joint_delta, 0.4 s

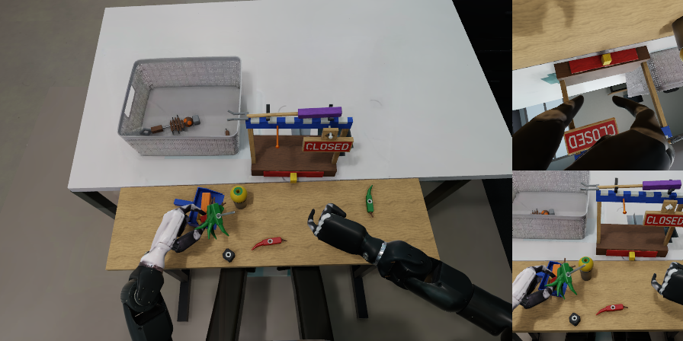R joints -28 -53 50 -25 -100 -3 -4, 408 -148 110, 83 17 -53, -4 97 25, 31, tips 2 88 167, 2 138 186, -10 96 122, -27 101 119, -48 106 117. L joints -7 0 16 -24 38 8 -44, 413 134 95, 33 -81 -49, 93 17 33, 15, tips -4 107 162, -3 144 171, 7 109 114, 24 112 115, 42 111 114. Camera 146 -12 862, 45 2 -89, -4 -100 -4

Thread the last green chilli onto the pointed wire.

R500449499580515483439506t500500500i500500500r500500500 L498501498501497498498485t500499500i500499500
